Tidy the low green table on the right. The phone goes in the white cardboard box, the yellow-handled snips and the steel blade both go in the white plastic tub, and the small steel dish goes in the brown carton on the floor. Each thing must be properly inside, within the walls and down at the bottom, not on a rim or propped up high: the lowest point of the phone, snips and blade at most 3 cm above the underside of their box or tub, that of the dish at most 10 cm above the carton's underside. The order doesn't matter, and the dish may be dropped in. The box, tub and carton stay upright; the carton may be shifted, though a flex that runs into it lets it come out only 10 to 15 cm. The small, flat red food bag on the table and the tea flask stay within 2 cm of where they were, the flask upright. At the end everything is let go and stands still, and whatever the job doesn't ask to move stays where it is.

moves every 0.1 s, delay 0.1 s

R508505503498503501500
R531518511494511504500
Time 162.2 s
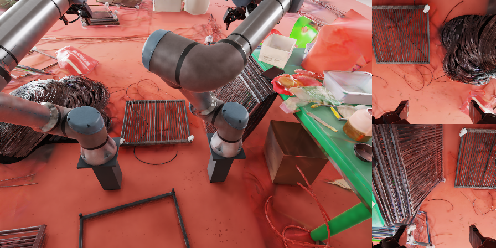C546 R565586496495587549401501488088 L388585479496587549400500491087

R565538521487523507500
R602563528480537510500
R590556524482533509500
R611575521478541510500
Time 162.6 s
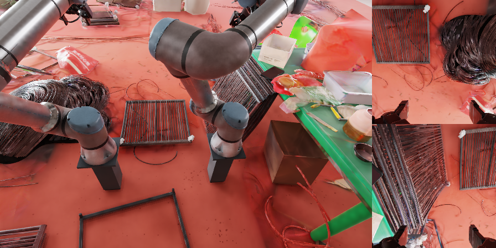C546 R584598502499593537401494513088 L388585479496587549400500491087

R584558513483531507500
R602578508479538508500
R614594501477544508500
R594579498481536506500
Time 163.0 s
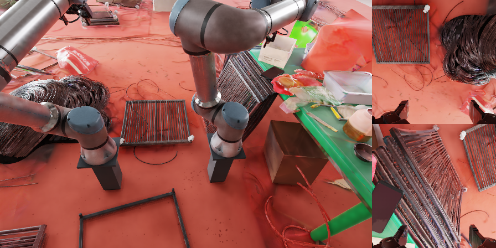C546 R605613504501597523408491539088 L388585479496587549400500491087

R596588491479538506500
R586584486481535505500
R571573485484530503500
R551553488488521502500
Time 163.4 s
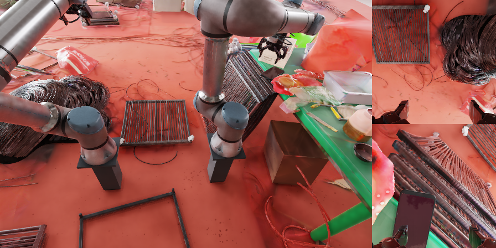C546 R627634502500600506426496567088 L388585479496587549400500491087

R531533492493513501500
R517517495496507500500
R509508498498503500500
R505503499
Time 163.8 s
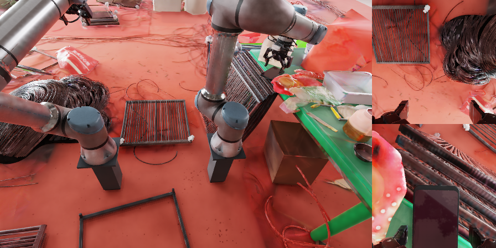C546 R634642500500600500433500574088 L388585479496587549400500491087

R503501500
hold
hold
hold
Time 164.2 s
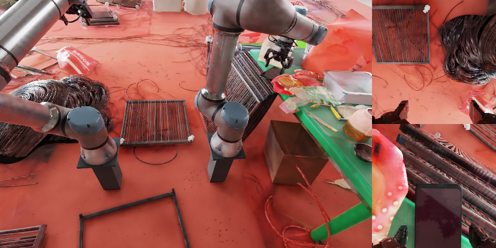C546 R635642500500600500434500575088 L388585479496587549400500491087

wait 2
R498505499
R496510498501501500500
R496515498
R496518498
R497516499
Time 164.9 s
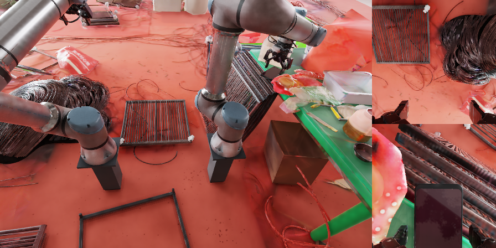C546 R635644500500600500434500575088 L388585479496587549400500491087

R498514499
R499510499
R499507499
R499504499
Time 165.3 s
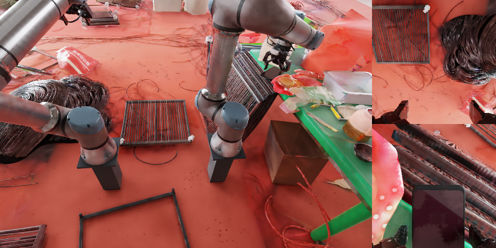C546 R635647500500600501434500575088 L388585479496587549400500491087

R499503499
R499502500499500501460
R499502500499500501460
R499501500500500501460
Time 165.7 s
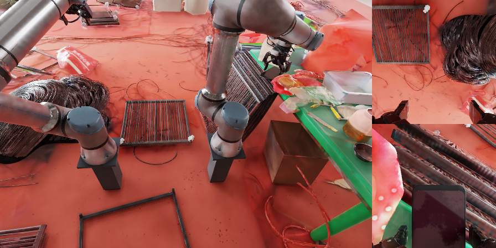C546 R634648499500600500434500575088 L388585479496587549400500491087

hold
R500499500500500500460
R500499500500500500460
R500499500500500500460
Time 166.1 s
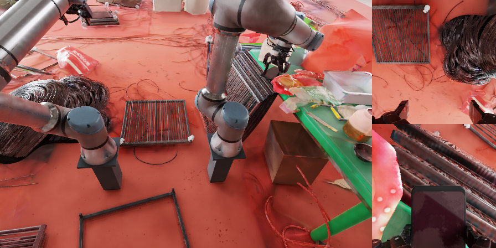C546 R634648499499600500434499575076 L388585479496587549400500491087

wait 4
R496490501
R492481503
R482461505
R474445508
R470431512500498500490
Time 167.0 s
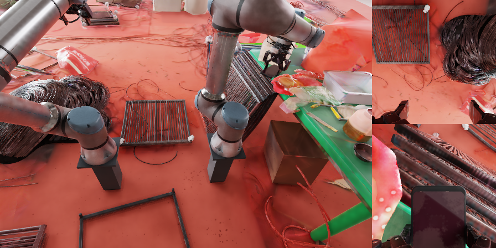C546 R632642500499600500434499575076 L388585479496587549400500491087

R469423516500496500490
R479423528500493500490
R490426539500491500490
R504432552500490500490
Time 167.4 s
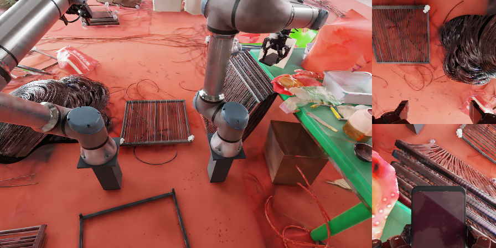C546 R626622507500600500431499572076 L388585479496587549400500491087

R515439560500489500490
R523444566500489500490
R527447569500489500490
R529449571500489500490
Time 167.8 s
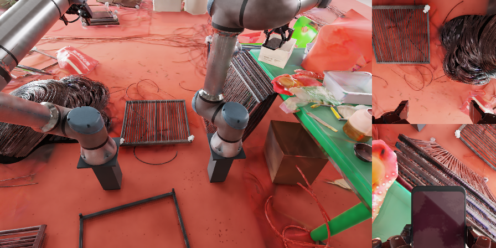C546 R630609520500600500425499566076 L388585479496587549400500491087

R530450572500489500490
R525459560500491500490
R519468548500492500490
R512480531500495500490
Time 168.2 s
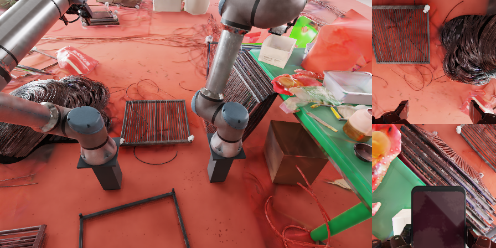C546 R637597536500600501420499560076 L388585479496587549400500491087

R507489518499497500490
R503495510
R502499505
R501500502
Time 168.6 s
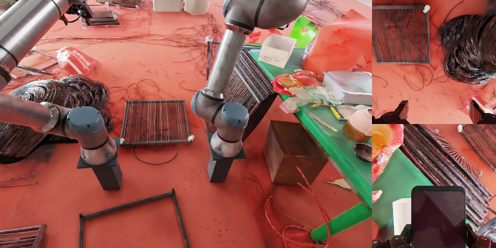C546 R639594540500600500419500558076 L388585479496587549400500491087

hold
hold
hold
hold
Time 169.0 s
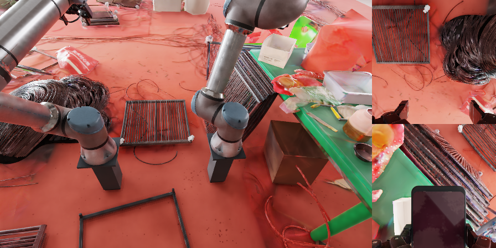C546 R639594540500600500418500558076 L388585479496587549400500491087

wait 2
R504511504
R516539515
R531578527500499500490
R543616535
R537601529
R537616527500499500490
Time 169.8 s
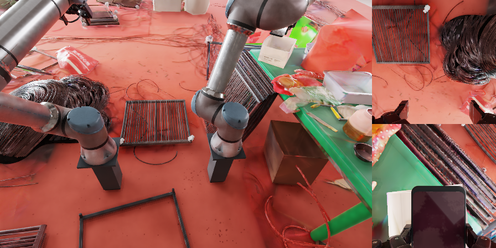C546 R647616548500600500418500557076 L388585479496587549400500491087

R533615521
R527602516
R519575510
R511547505
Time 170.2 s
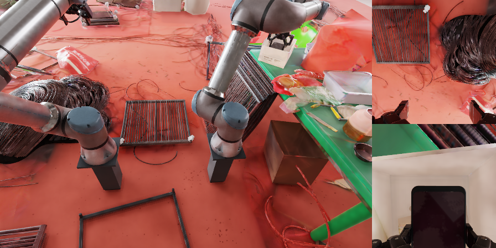C546 R654638552500600500418500557076 L388585479496587549400500491087

R506526502
R503513501
R501505500
hold
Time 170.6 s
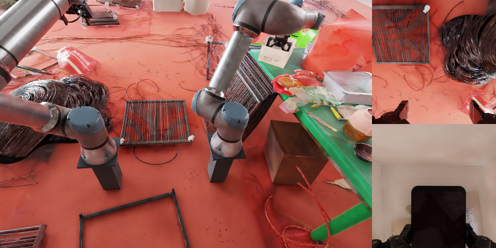C546 R655645553500600500418500557076 L388585479496587549400500491087

R500497499
R499496499
R499496499
R499496499
R499496500
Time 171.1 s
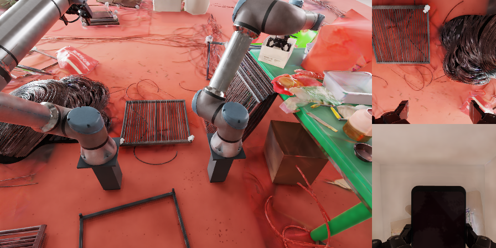C546 R655646552500600499418500557076 L388585479496587549400500491087

R500496501
R500497501
R500498501
hold
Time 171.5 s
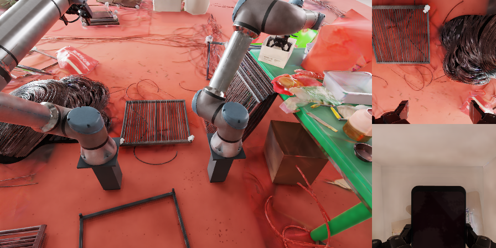C546 R655645552500600500418500557076 L388585479496587549400500491087

hold
hold
hold
R500501500500499500514
R500501500500499500507
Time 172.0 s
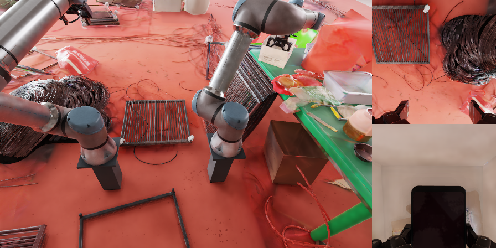C546 R655644553500600500418500557076 L388585479496587549400500491087

R500501500500499500507
R500500500500499500507
R498490499500500500507
R496480499
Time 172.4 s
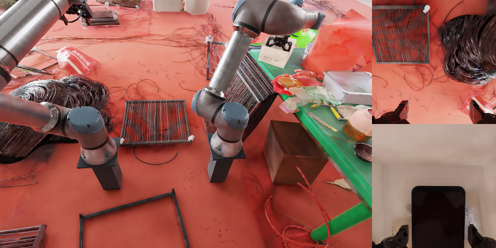C546 R655644553500600500417500556083 L388585479496587549400500491087

R490459492500500500460
R485441486500500500460
R478435469500500500460
R474434455
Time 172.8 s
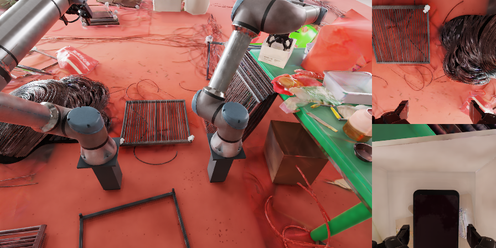C546 R652635550500600500417500556072 L388585479496587549400500491087

R470437442500500500462
R477455451500500500476
R475458447500500500490
R480467456500501500491
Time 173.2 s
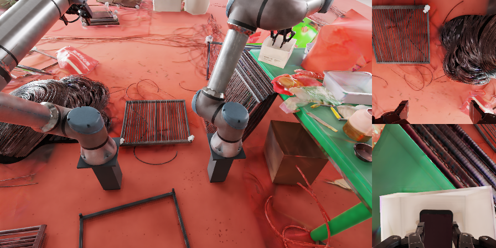C546 R646620539500600500417500556036 L388585479496587549400500491087

R483473462
R488481473
R493489483
R496494490
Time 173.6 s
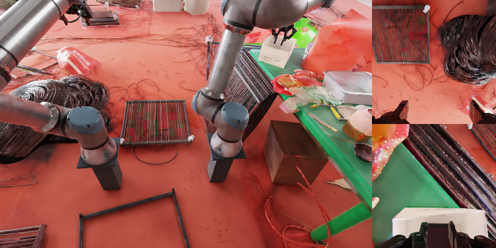C546 R642614530500600500417500556034 L388585479496587549400500491087

R498497494
R499499497
R500500498
hold
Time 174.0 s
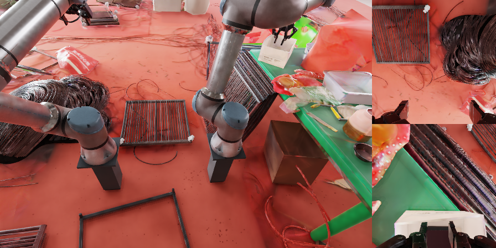C546 R642613529500600500417500556034 L388585479496587549400500491087

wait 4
R504501495500502500500
R516503479500509500500
R533506455500521500500
R551510425500534500500
R564516393500548500500
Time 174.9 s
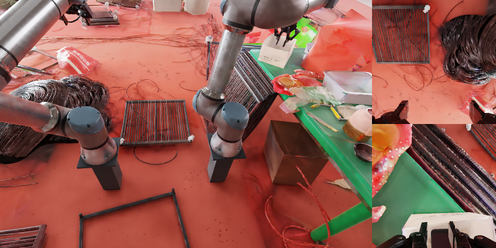C546 R647615522500600500424500565034 L388585479496587549400500491087

R553514408500541500500
R554519387500549500500
R549524368500558500500
R537520391500548500500
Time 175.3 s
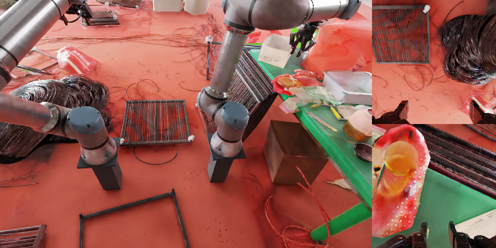C546 R662619492500600500460500592034 L388585479496587549400500491087

R532526371500557500500
R521532358500563500500
R514526384500552500500
R503532373500558499500
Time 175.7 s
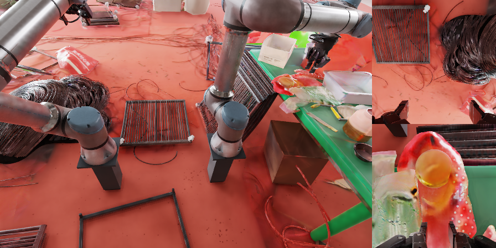C546 R668625464499600499502501600034 L388585479496587549400500491087

R491536371500562499500
R490530398500550499500
R481534396500553500500
R474535402501553500500
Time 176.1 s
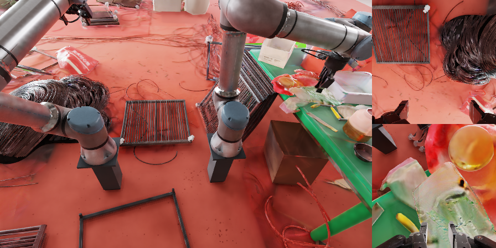C546 R666633436500600499546501589034 L388585479496587549400500491087

R469536407501552500500
R468533420501548500500
R473527440500537500500
R481518462500525500500
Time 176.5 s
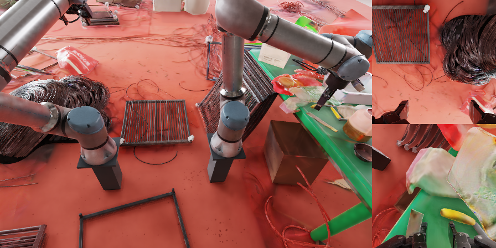C546 R659641415499600500578500562034 L388585479496587549400500491087

R489511479500514500500
R495505489500507499500
R498502495500503499500
R499501498
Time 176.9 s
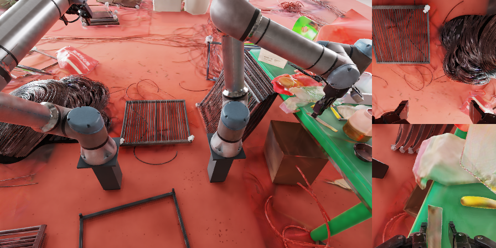C546 R656643410500600500585500553034 L388585479496587549400500491087

hold
hold
hold
hold
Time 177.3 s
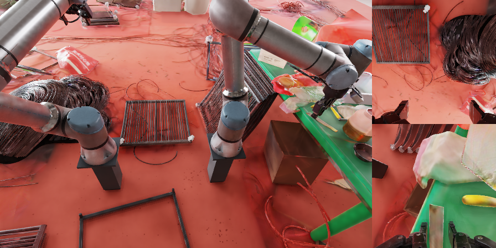C546 R656644410500600500585500552034 L388585479496587549400500491087

hold
R500501500
hold
R499502500
R499503499500499501500
R498504499
R498504499500498501500
R499504499
R499504499
R500504499
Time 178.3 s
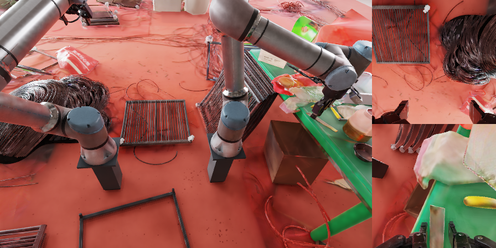C546 R656645410500600500585500553034 L388585479496587549400500491087

R500504499
R500504499
R500504499
R500504499
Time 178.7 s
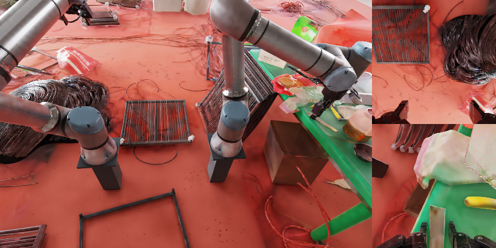C546 R656646409500600500584500554034 L388585479496587549400500491087

R499504499
R499504499
R499504500
R500500500
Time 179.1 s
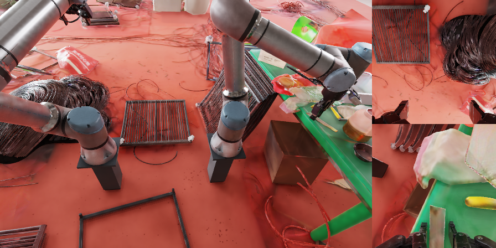C546 R656646409500600500584500554034 L388585479496587549400500491087

hold
R500499500
R499498500
R499497500
R500496500
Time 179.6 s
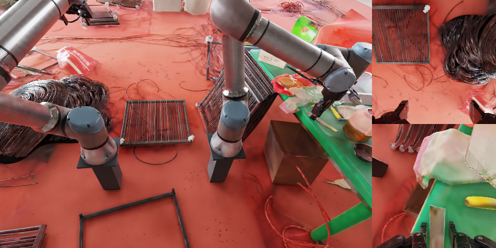C546 R656646409500600500584500554034 L388585479496587549400500491087

R500496500
R501497500500500499466
R501498500500500499466
R501498500500500499466
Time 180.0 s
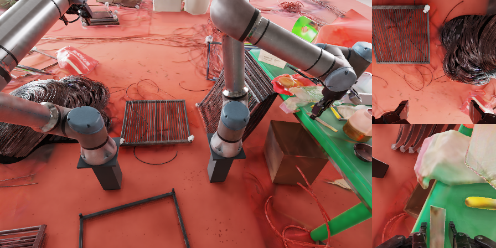C546 R656645410500600500584500554034 L388585479496587549400500491087

hold
R500499500500500500477
R500500500500500500483
R499500500500500500483
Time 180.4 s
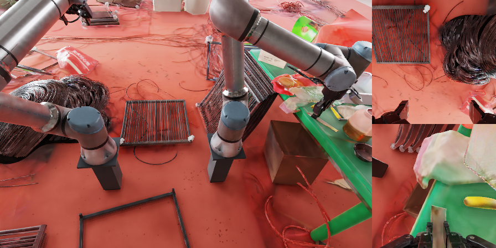C546 R656645410500600500584500554017 L388585479496587549400500491087

R499500500500500500483
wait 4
R500493508
R500486516
R511471531500499500490
R521457544500497500490
R535449552500496500490
R546446556500495500490
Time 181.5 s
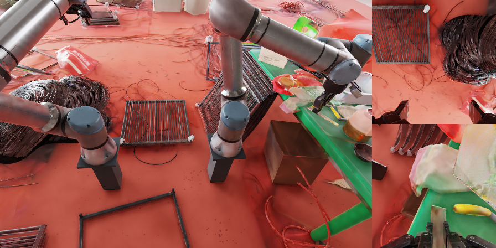C546 R659638417500600500584500555017 L388585479496587549400500491087

R539458544500496500490
R543457544500495500490
R547457545500495500490
R553452549500494500490
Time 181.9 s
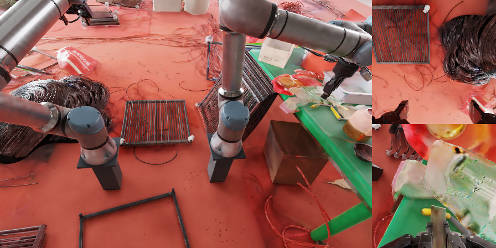C546 R669627428500600500581500558017 L388585479496587549400500491087

R558448553500494500490
R545460542500495500490
R546459544500495500490
R548458545500495500490
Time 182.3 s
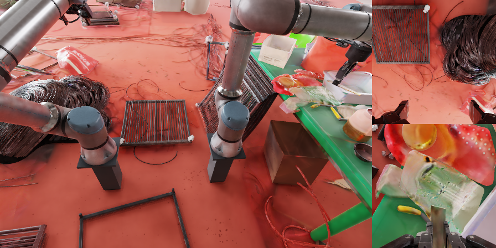C546 R681616439500600500578500562017 L388585479496587549400500491087

R549456546500495500490
R549456546500495499490
R537467535500497499490
R525478524
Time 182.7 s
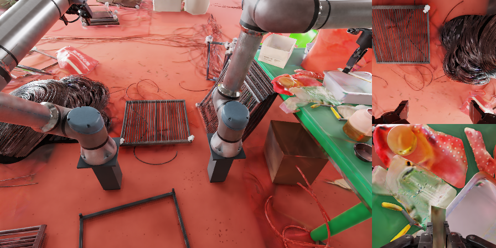C546 R693605450500600500576500565017 L388585479496587549400500491087

R514488514
R508494508
R504497504
R502499502
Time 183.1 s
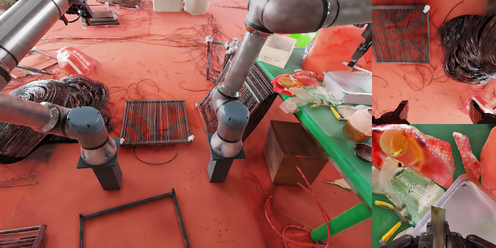C546 R696602453500600500575500566017 L388585479496587549400500491087

hold
hold
hold
hold
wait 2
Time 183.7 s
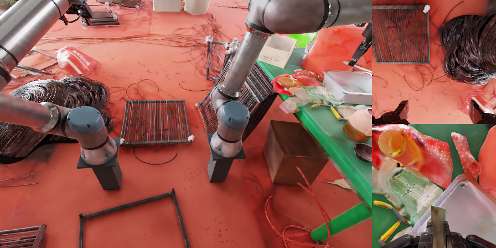C546 R697602453500600500575500566017 L388585479496587549400500491087

hold
hold
hold
hold
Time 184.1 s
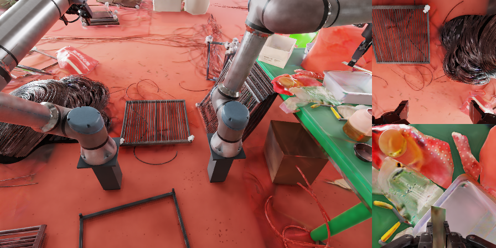C546 R696602453500600500575499566017 L388585479496587549400500491087

hold
R507510504
R523536512
R541572522
R553605531
R544592527
R541598528
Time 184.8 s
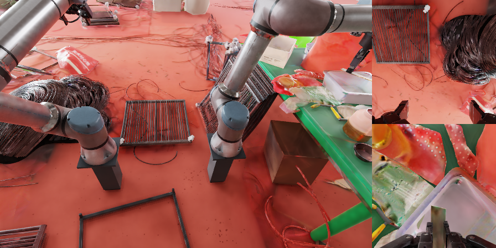C546 R706619458501600500575499566017 L388585479496587549400500491087

R530582524
R520561518
R512540512
R506523507
